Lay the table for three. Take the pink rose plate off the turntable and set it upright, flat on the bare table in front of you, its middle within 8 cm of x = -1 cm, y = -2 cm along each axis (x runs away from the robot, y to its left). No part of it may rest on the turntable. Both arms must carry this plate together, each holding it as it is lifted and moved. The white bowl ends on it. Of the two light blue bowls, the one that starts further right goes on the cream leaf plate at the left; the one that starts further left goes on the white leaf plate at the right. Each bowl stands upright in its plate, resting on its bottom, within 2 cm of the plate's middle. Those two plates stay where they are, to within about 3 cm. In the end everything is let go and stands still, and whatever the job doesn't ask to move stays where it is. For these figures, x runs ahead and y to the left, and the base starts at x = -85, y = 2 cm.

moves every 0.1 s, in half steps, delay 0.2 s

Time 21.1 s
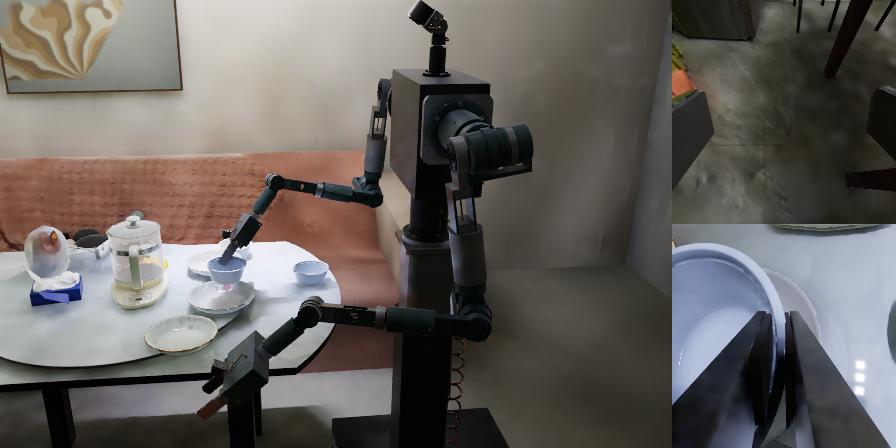C519 R413683676444575464473525593005e529649737 L431694524424565493491501600080e572652532 E490555

R462502378
R462508378
R464512378
R467518380e440448436
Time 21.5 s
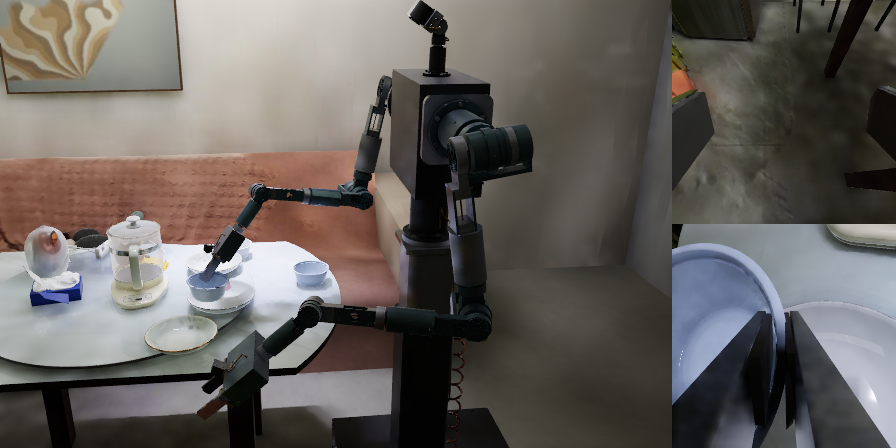C519 R404684650444575464473525593005e519644718 L431694524424565493491501600080e572652532 E490555

R467524382e432438442
R472520410
R480516435
R490506465
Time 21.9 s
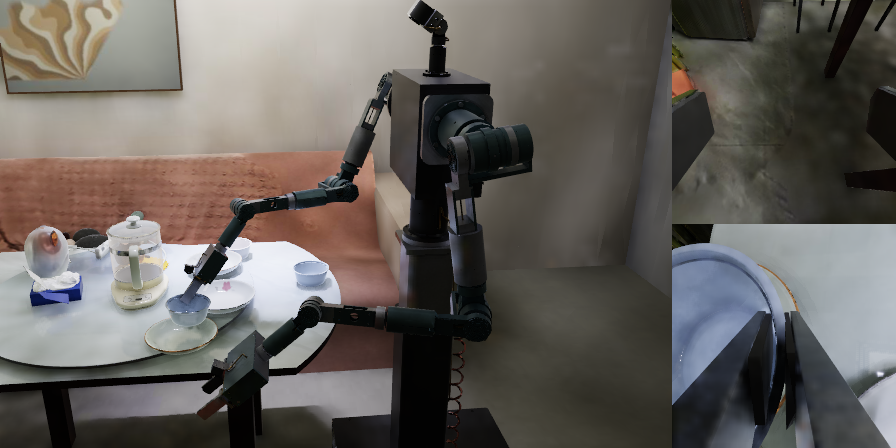C519 R397689626444574464473525593005e507634703 L431694524424565493491501600080e572652532 E490555

R500502492e486492505
Re491498511
hold
hold
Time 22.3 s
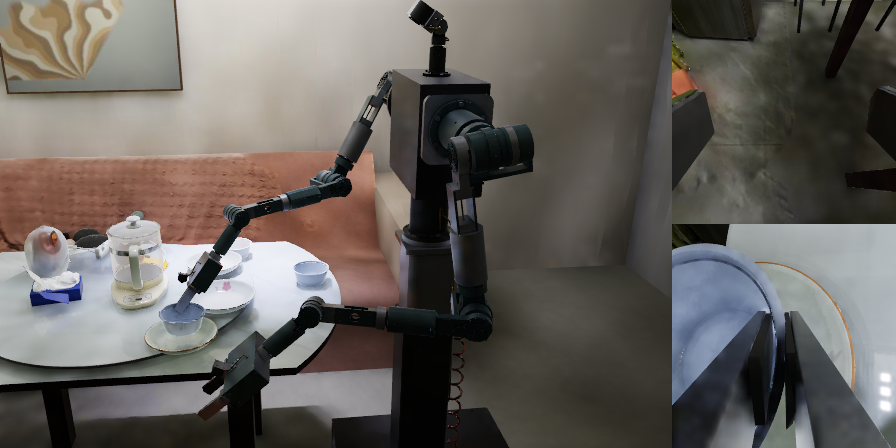C519 R395690618444574463473525593005e503628699 L431694524425565493491501600080e572652532 E490555

hold
R498522498
R496542494
R498536498
R500526500e482490509
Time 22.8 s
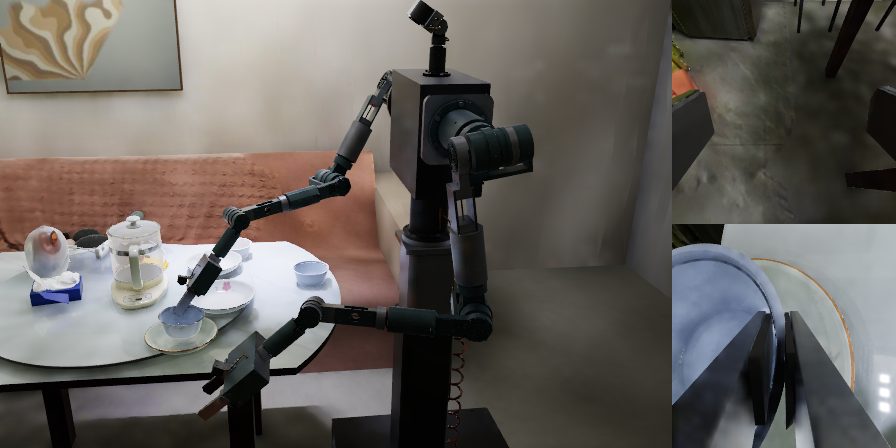C519 R395694618444574463473525593005e501627699 L431694524425565493491501600080e572652532 E490555

R500518500e483492513
R500514500
R500506500
hold
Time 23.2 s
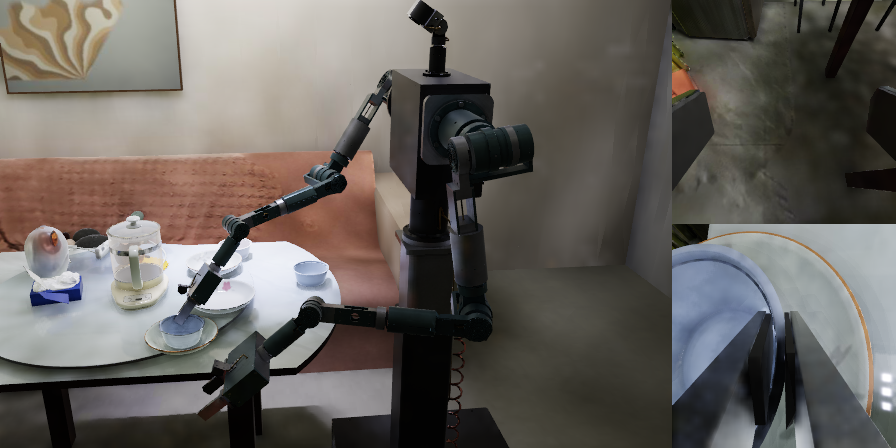C519 R394698617444574463473527593005e499625699 L431694524425565493491501600080e572652532 E490555

hold
hold
R500500500500500500519
R500500502500500500519
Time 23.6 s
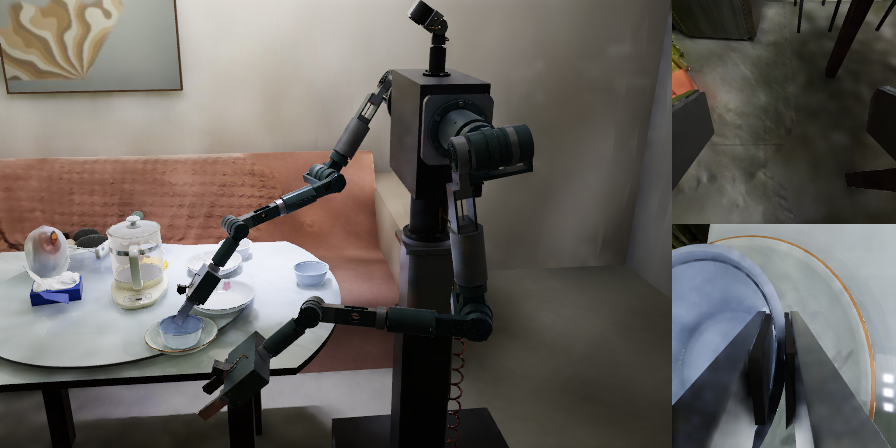C519 R394698618444574463473526593005e498625699 L431694524425565493491501600080e572652532 E490555

R500498502500500500509
hold
R498478506e491504523
R499458512e492510535
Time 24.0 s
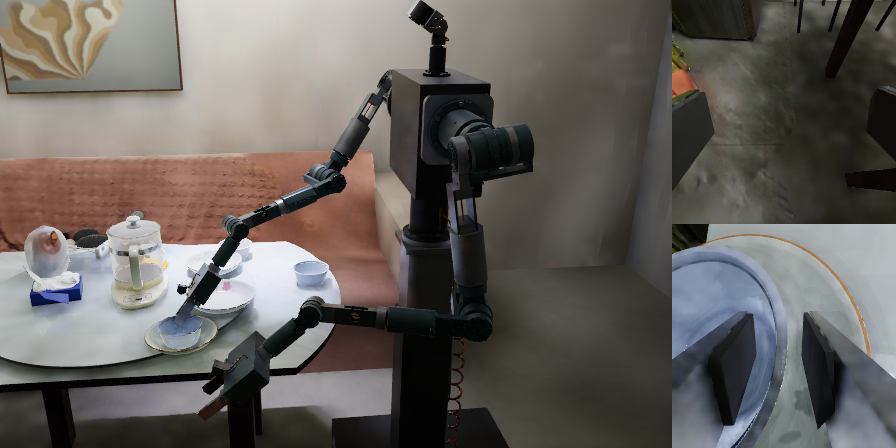C519 R394698618444574463473526593023e498626700 L431694524425565493491501600080e572652532 E490555

R517452545
R536454574500498502500
R553474587500490502500
R564502601502486500500
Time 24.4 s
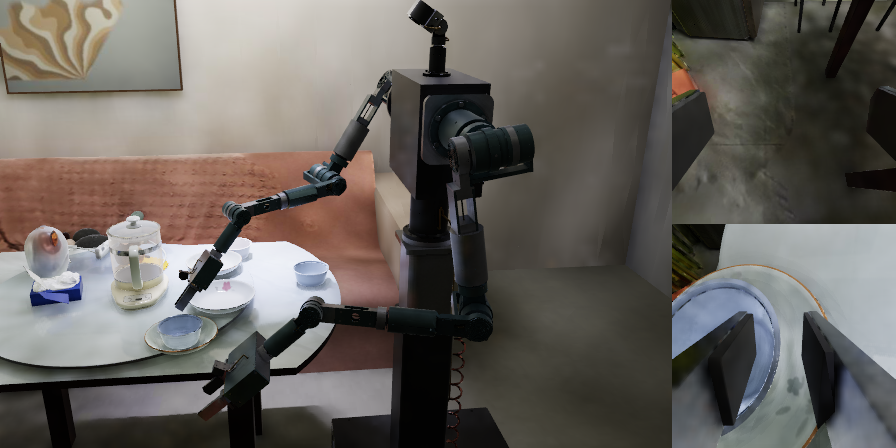C519 R398689626444574463472526593023e501632713 L432694523425565493491501600080e572652532 E490555

R566498596500482500506
R566500602500480500506
R564504607502480502500
R564502605502480500500
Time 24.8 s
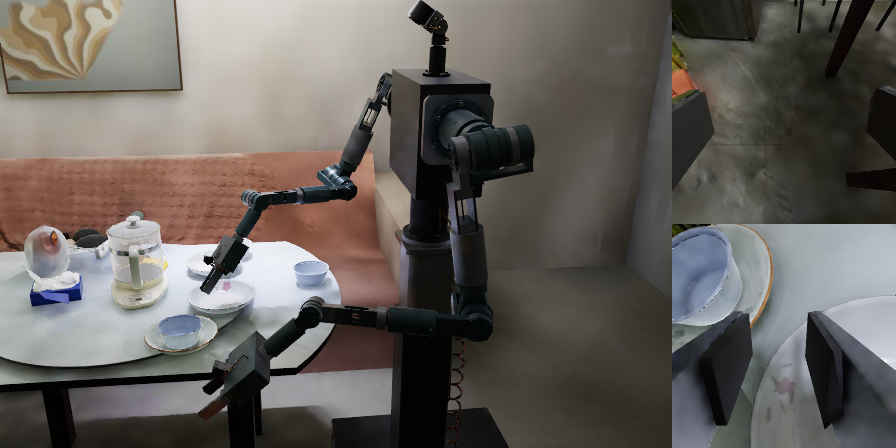C519 R410687643449574456462526589028e509641735 L432694523425565493491501600080e572652532 E490555

R566502602502480500506
R566504602502480500506
R566504604502480500500
R566502602502480500500e548462611
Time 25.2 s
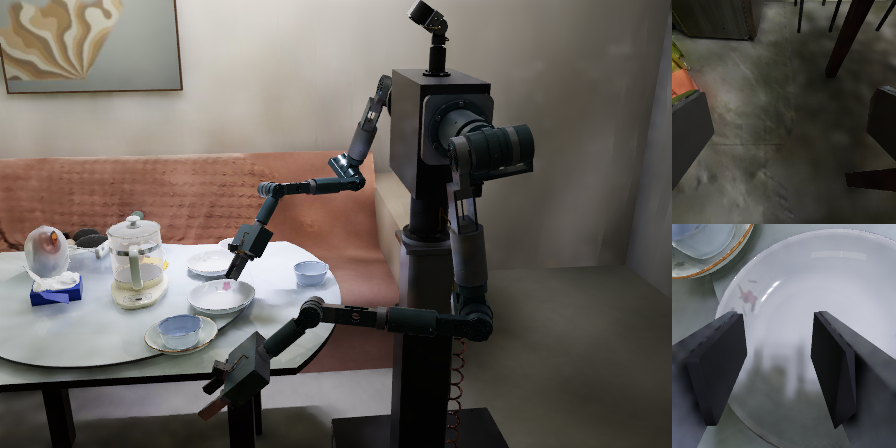C519 R425687664457574448448526581034e517640762 L432694523425565493491501600080e572652532 E490555

R568502600502480500500e548452607
R570502600502480500500
R568502600502480500500
R568504600502480500500
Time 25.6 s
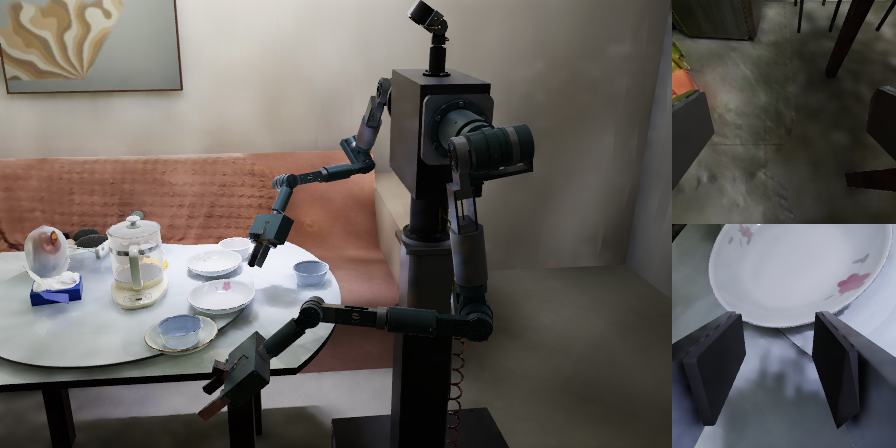C519 R440686684466574442435526571034e526631786 L432694523425565493491501600080e572652532 E490555

R570508604504480498500
R572510604504480498500
R568512598502482500500
R572518596502486498500
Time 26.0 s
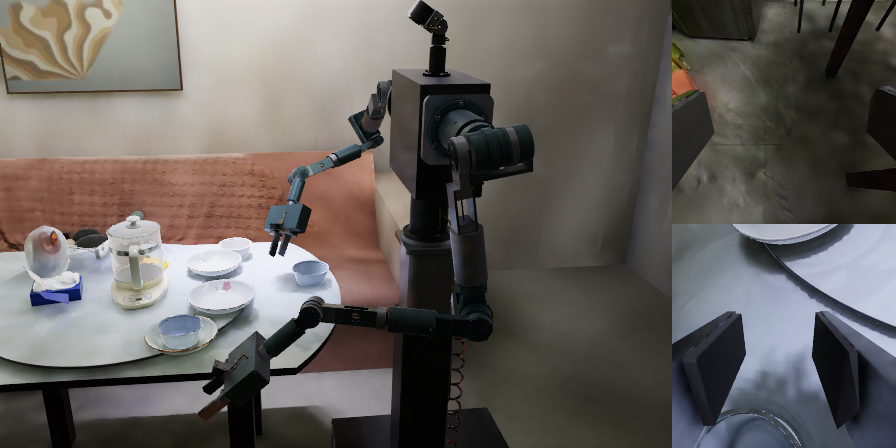C519 R456686708476574437423526559034e535611807 L432694523425565493491501600080e572652532 E490555

R554514573502494498500
R545516554
R522508529
R508504508
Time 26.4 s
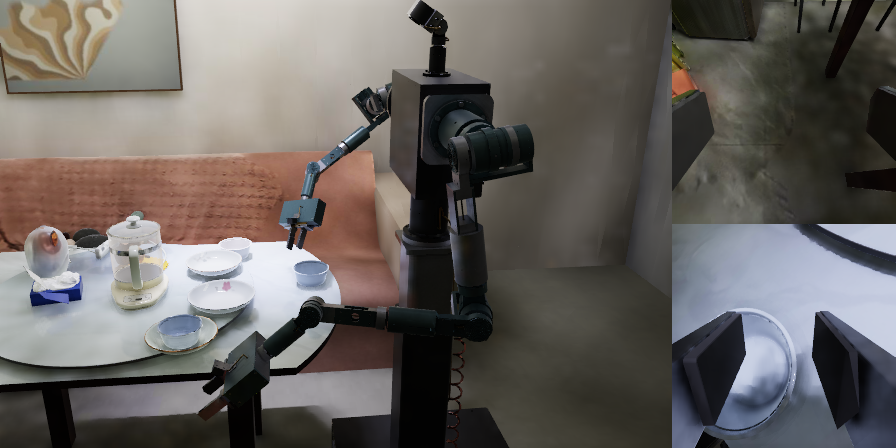C519 R466688723480574436420525554034e540596817 L431694524424565493491501600080e572652532 E490555

hold
hold
hold
hold
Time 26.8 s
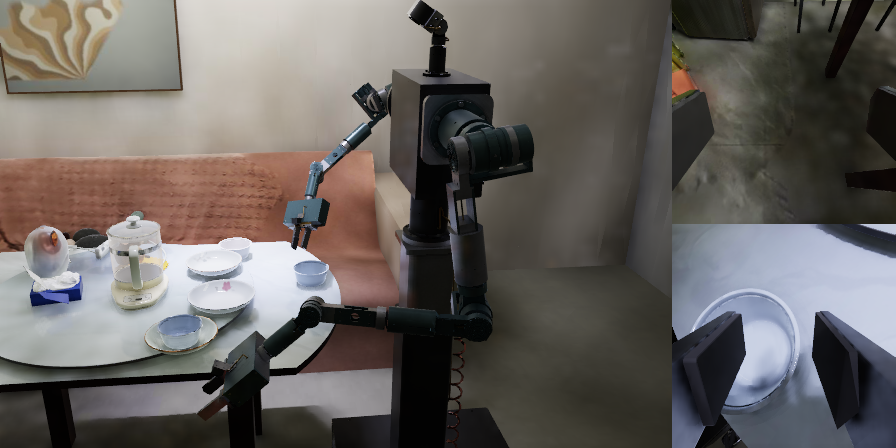C519 R469689725481574436420526554034e540593817 L431694524424565493491501600080e572652532 E490555

R493524490
R487550481
R487562475
R495568476
R501550484
R503530490
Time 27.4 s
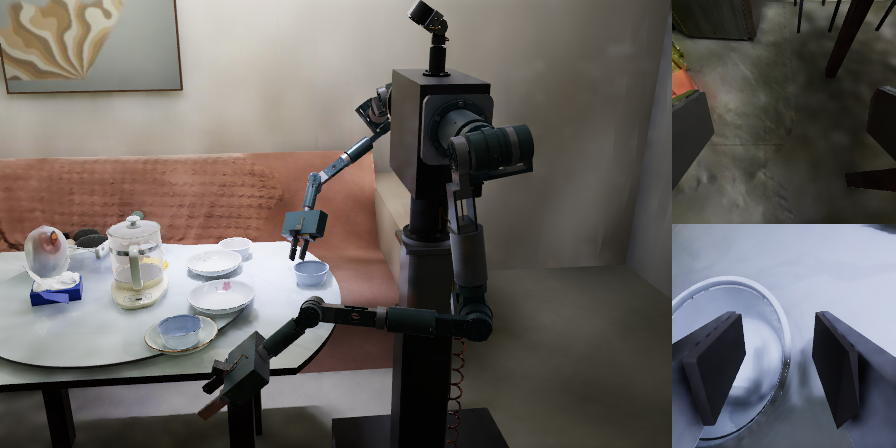C519 R467700722481575436420526554034e543606812 L431694524424565493491501600080e572652532 E490555

R504514494500498500466
R500502498500498500466
R500500500500500500488
hold
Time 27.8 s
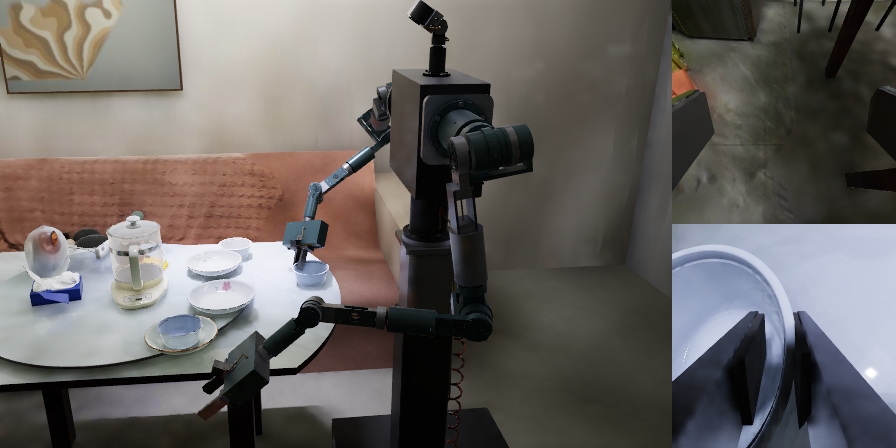C519 R468706720481575436420526554009e545613808 L431694524424565493491501600080e572652532 E490555

hold
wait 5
R494474502
R488448503
R451436511500514500496
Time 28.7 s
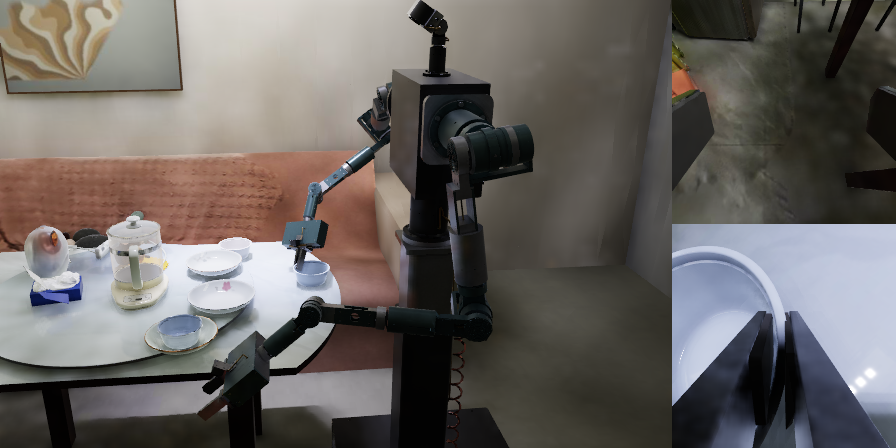C519 R468706720481575436420526554005e544612809 L431694524424565493491501600080e572652532 E490555

R415434521500528500496
R391448526500538502496
R381462527500544502496
R379470527500546500496
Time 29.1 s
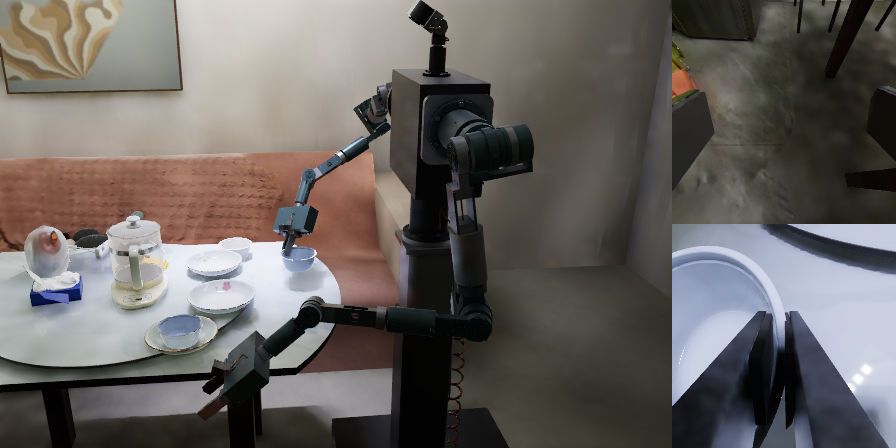C519 R452692724469575441432526568005e539607811 L431694524424565493491501600080e572652532 E490555

R377472527500546500496
R375474525500546502496
R375478525500548502496
R377490523500546502496e460572432
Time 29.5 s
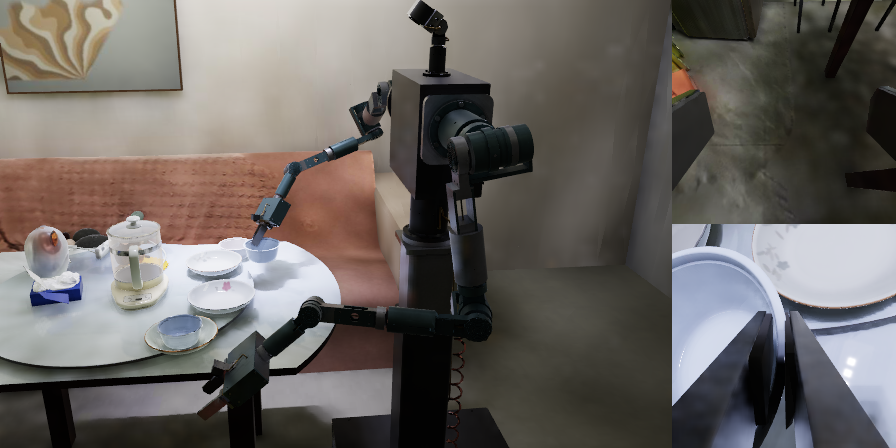C519 R428687730452575454457526586005e532611807 L431694524424565493491501600080e572652532 E490555

R379502523500542502496e455576417
R408514509498526502496
R438524506498510500496
R472514502
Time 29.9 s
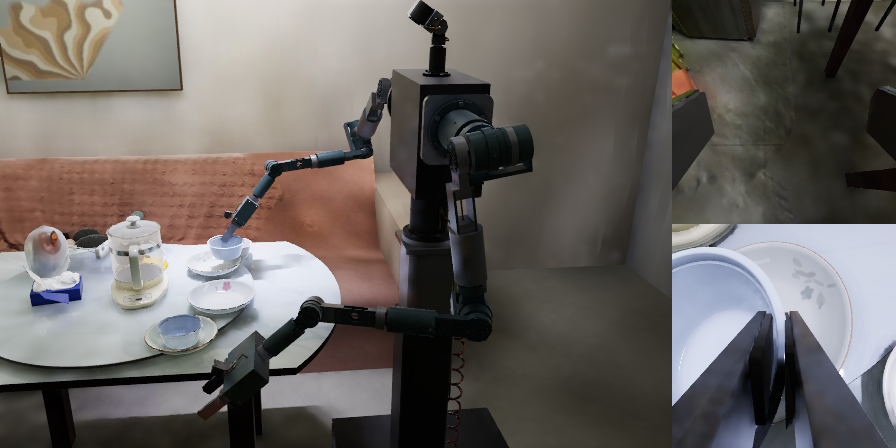C519 R403687736440575472486525596005e524623795 L431694524424565493491501600080e572652532 E490555

R494504500
hold
hold
hold
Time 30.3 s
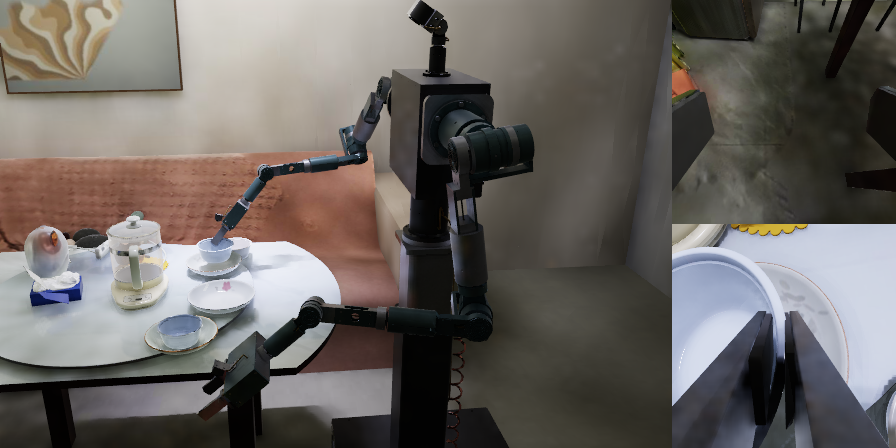C519 R397690736439575474489525596005e520627789 L432694523424565493491501600080e572652532 E490555

hold
R496520498
R492542496
R496538496
R500528498
R500520500
R500514500
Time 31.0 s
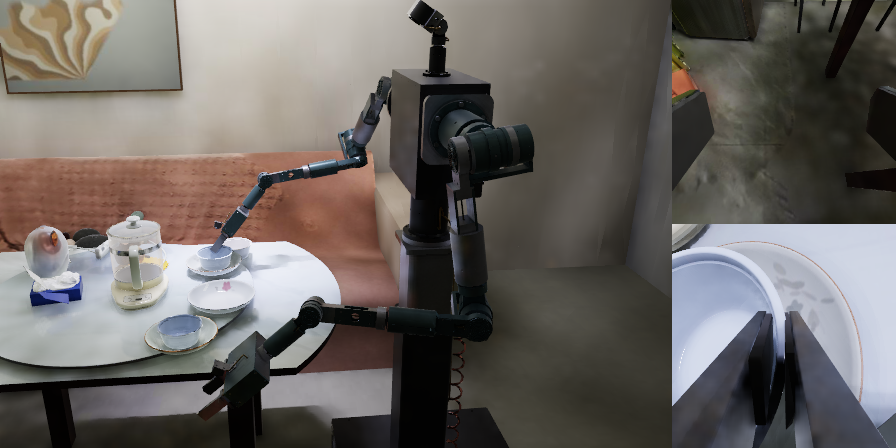C519 R396696736439575474489525596005e519629786 L432694523424565493491501600080e572652532 E490555

R500506500
hold
hold
hold
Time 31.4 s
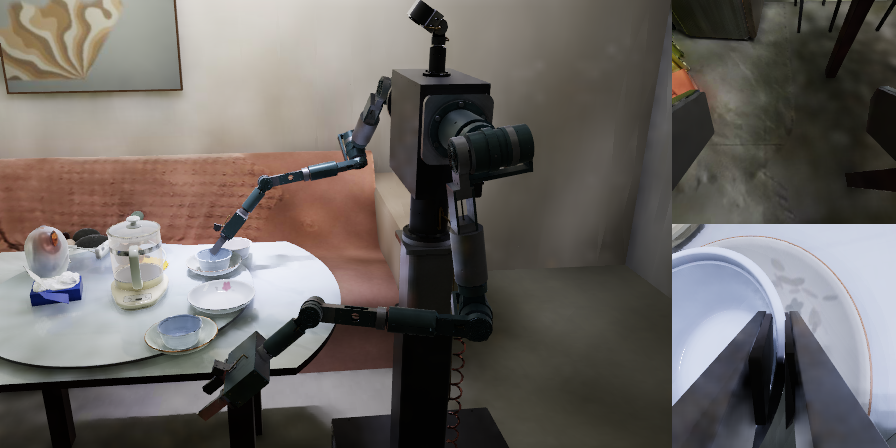C519 R396698735439574473489526596005e519630785 L432694523424565493491501600080e572652533 E490555

R500500500500500500519 L500500528
R500500500500500500519 L497498554504500498500
R500500500500500500509 L495496592516502491487
R500498500 L493492617523502485487
R500476504 L491486627529502482482
R499456510 L491484627533502478485e442494509
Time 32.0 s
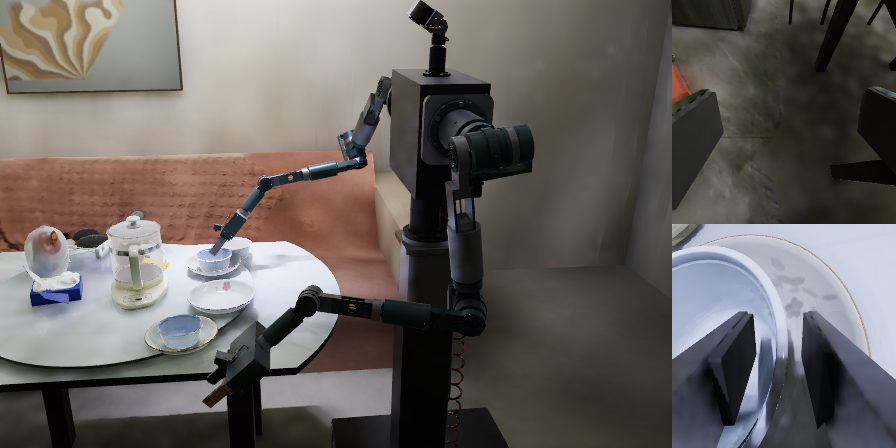C519 R396698736439574473489526596023e519629786 L431695541430571499491492599067e567652540 E490555

R510432493496502498500 L491484627535502478482e438492498
R519410475492504494500 L489484627533502480485
R539444442481506483500 L491484625533502478489
R555482411470508474500 L491482627533502478493e436484508
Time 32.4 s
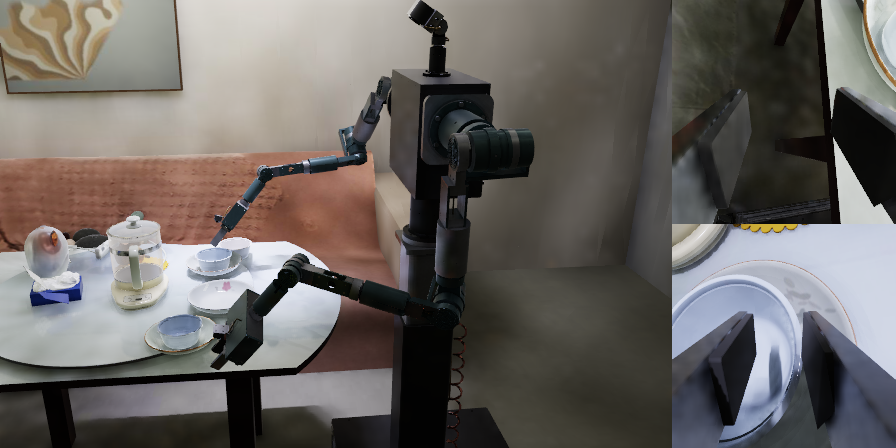C519 R398685733441576472491529595023e519627788 L430692569442579520488468594037e555651544 E490555

R558500400466510472507 L489482625533502480500e438482496
R558508400466510470507e505536456 L491484625533504480500
R558512400466510470500e507540452 L493488627533502478500
R556514399466512470500 L493488627533500478500e441474515
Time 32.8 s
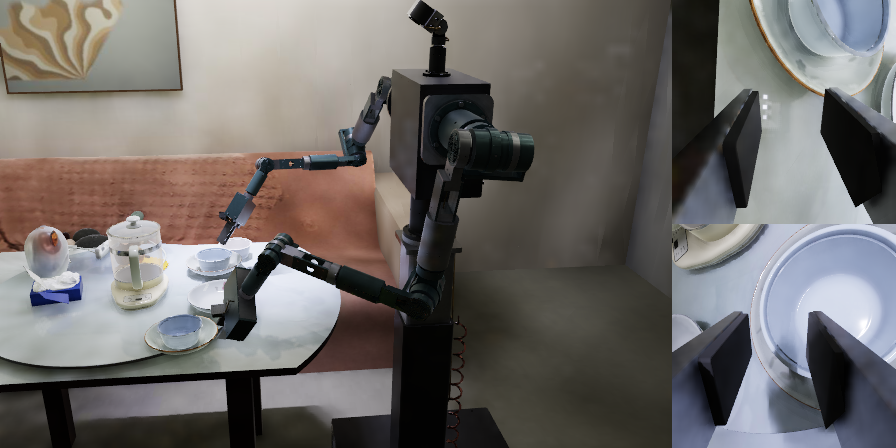C519 R410683714455578458507551586029e519630785 L428689597457580542483447583030e542647549 E490555

R557518403468510472500 L493494625531500480500e442474503
R556518403468508474500 L491502621525504483500
R544518427481506483500 L495510594515502487500
R531516450494502492500 L496508566506500496500e472484504
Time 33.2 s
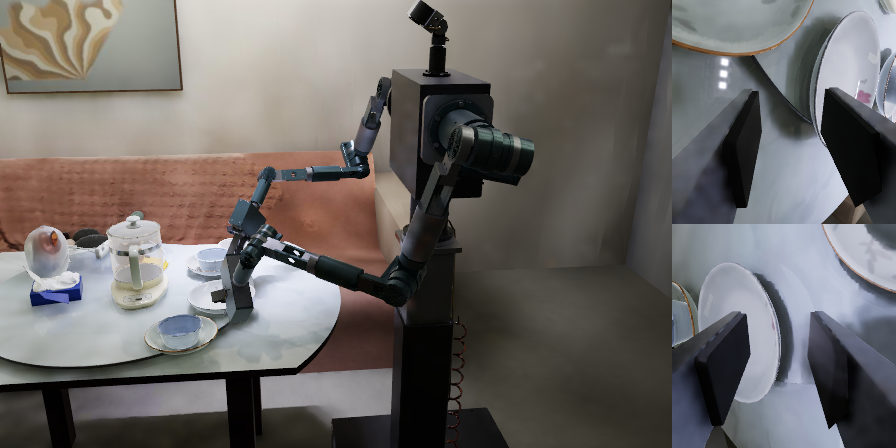C519 R421686695465575443523566572029e521636777 L428689621468575558474434571030e533643553 E490555

R516508473 L498500536e481492487
R504498492 L502502506
hold
hold
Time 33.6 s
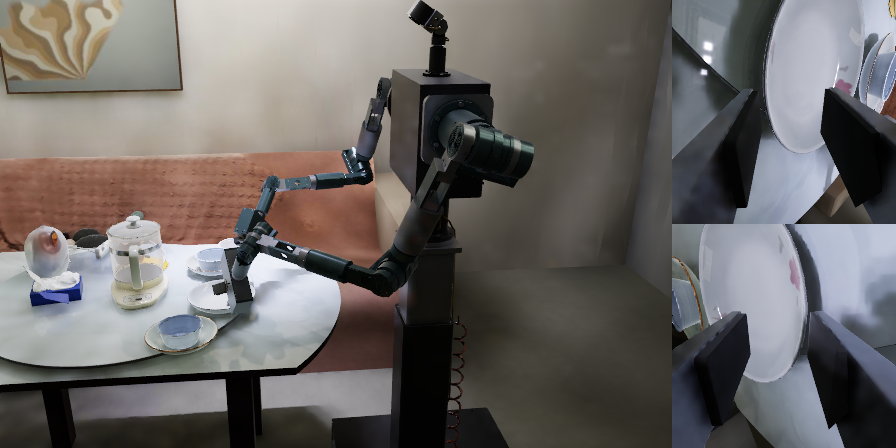C519 R427689686470573439529568567029e524640772 L427690634471572563472431567030e527639556 E490555

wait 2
R496524494 L494522508
R491546488 L491544517
R491550479 L489550523e471484488
R488550471 L488548529e461478486
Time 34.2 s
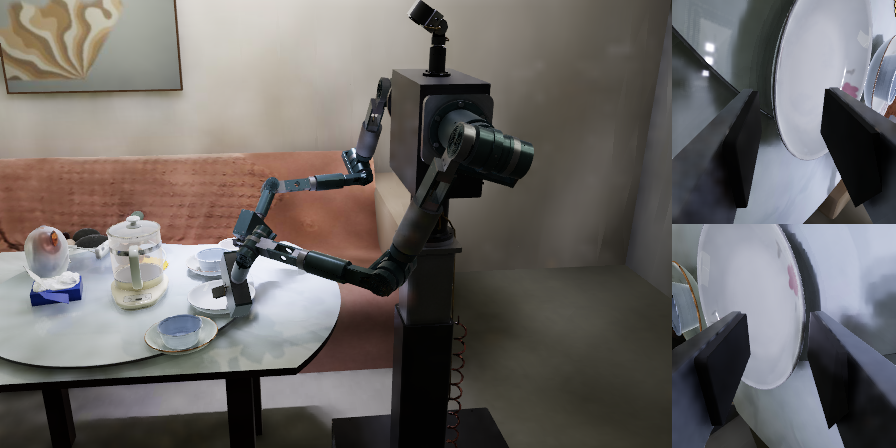C519 R426692685469573439529568567029e523640770 L426693635471573563472431567030e526638556 E490555

R490536475 L491536523
R493522482 L493522518
R496510492500500500470 L498512508500500500469e479488483
R500504500500500500470 L502502500500500500469e482494469
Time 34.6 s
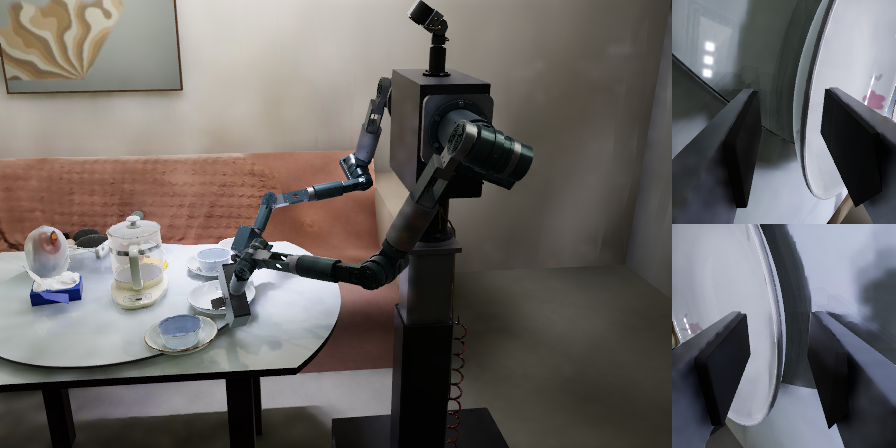C519 R424702680469573439530568567029e523642764 L424703640471573563472431567030e520635555 E490555

R502502500500500500492 L502504496498502500492
hold
hold
hold
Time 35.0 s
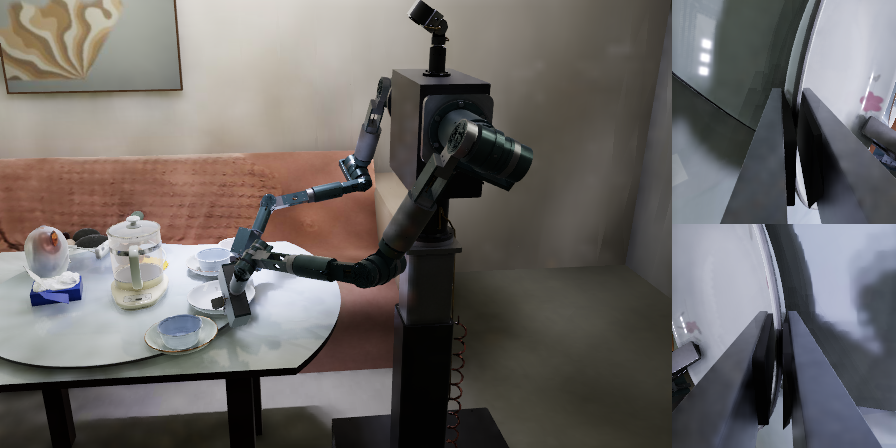C519 R424702679469573439526568568003e522643763 L424703641471572563470431565003e517633553 E490555

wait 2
R502480502 L502480500
R504462504 L504460500
R531458516 L533460516
R560460529 L562464528e530526466
R580480537 L580478537e536530466
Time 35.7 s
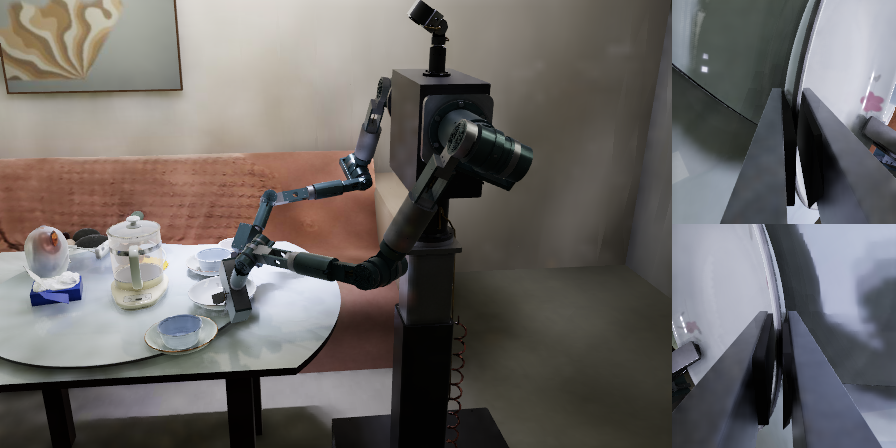C519 R426697680469573439527568568003e524642766 L425698642472572563470431566003e519635552 E490555

R590498541 L590502539
R593504543 L593502543
R595508545 L597506543
R595506545e585472553 L595506543
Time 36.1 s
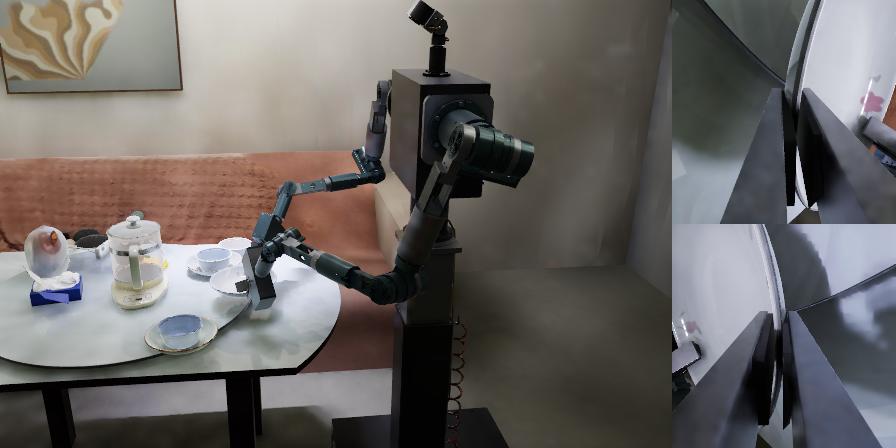C519 R445693688469573439527568568003e539638780 L444694651471572563471431566003e530642549 E490555

R597506545e585466551 L593502543
R597508543 L593506543
R597512543 L593508543
R576540532 L572534534
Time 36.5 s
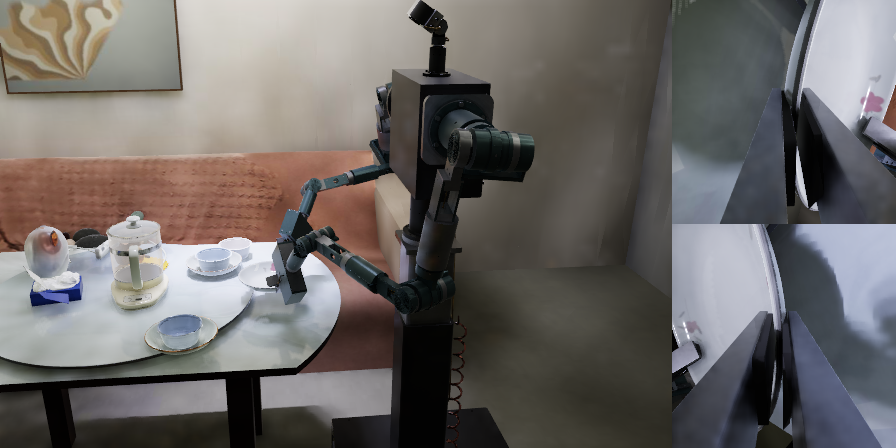C519 R464694698469573439527569568003e555632791 L464695660471572563471431566003e543648551 E490555

R555564523 L553560525
R529552512 L529552510e535506518
R510538503 L510538501e523502515
R502524500 L502524502
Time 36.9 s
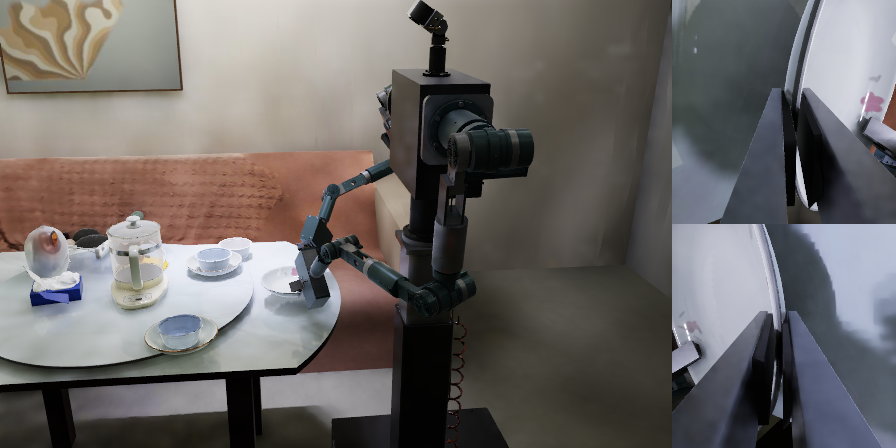C519 R476702703470573439527568568003e565627796 L475703665472572563470431566003e552650554 E490555

R500516500 L500516500
R500514500 L500514500
R500514500 L500514500
R500508500 L500508500
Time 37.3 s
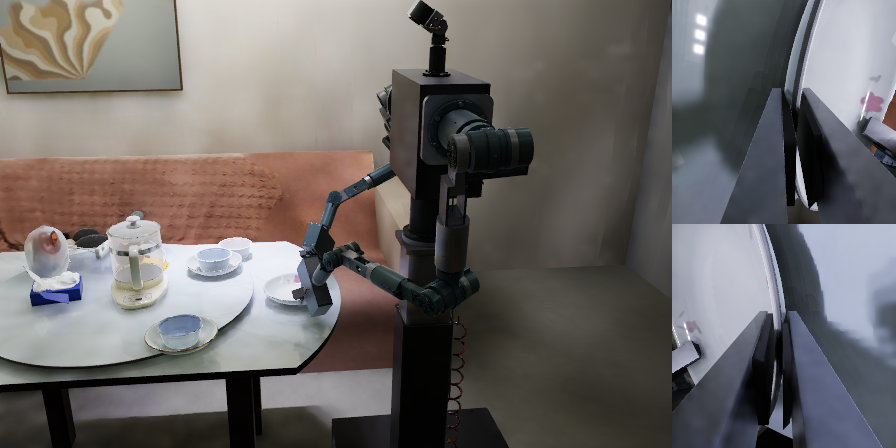C519 R477708703470573439528568568003e566628794 L476709665472572563470431566003e554651556 E490555

hold
hold
hold
R500500502500500500521 L500498500500500502520
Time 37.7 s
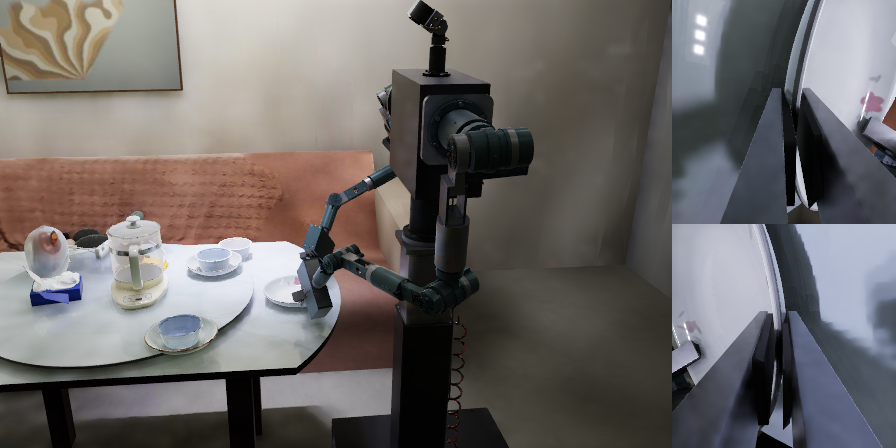C519 R477709703470573439528568568003e566629793 L476710665472572563470431566003e554651556 E490555

R500498502500500500521 L500498500500500502520
R500498500502496504509 L500498498502496496509
hold
R505482514 L505482484
R510468529 L512464469
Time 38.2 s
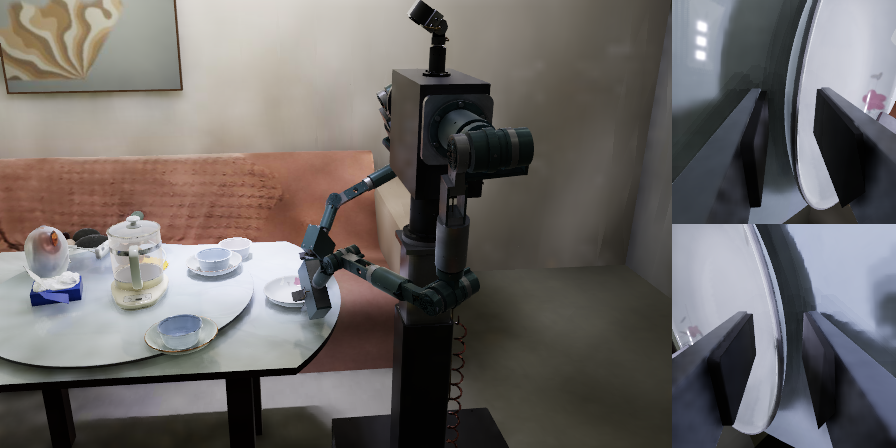C519 R476709703470573439532568566023e566628794 L476710665471572563475431568023e555651555 E490555

R487462553506492508500 L511438447502496498537
R464460570511488511500 L508422427502496496537
R446470567521480521504 L500444438502496496515e524506469
R437480556532470530500 L497480452e525504484
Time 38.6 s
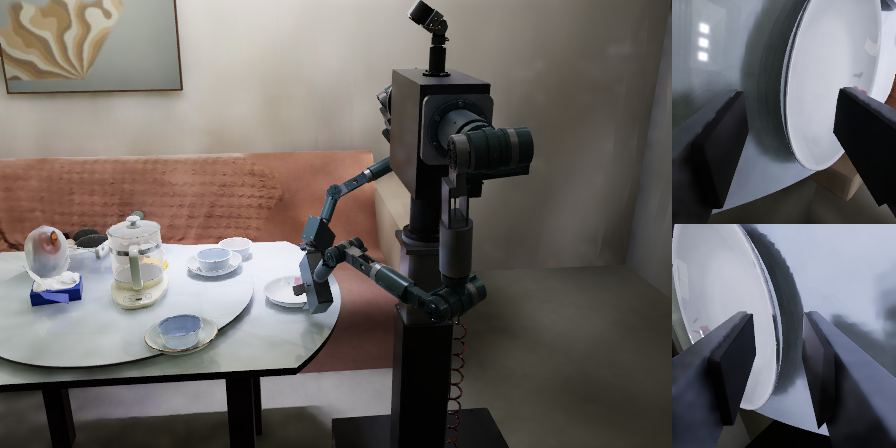C519 R474702712469574440530567568023e565622800 L477700656471573563475431568052e557652549 E490555

R441480550534468530505 L499494476502494496500
R439478548534470530500 L500500494
R441478548534470530505
R443476546534470530500
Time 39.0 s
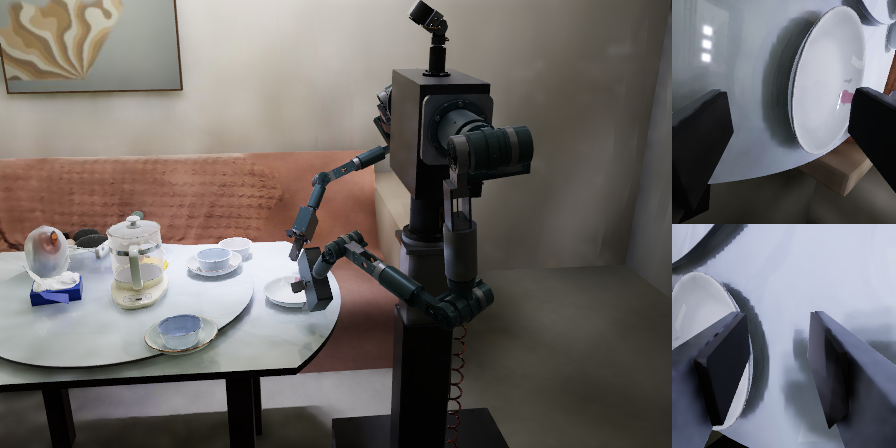C519 R462698724465579451505554584030e556616807 L477695647471573562475431568060e561653544 E490555

R441478546534468530500
R441478546534468530500
R441478548534470530500
R443480548534470530500 Le509500509
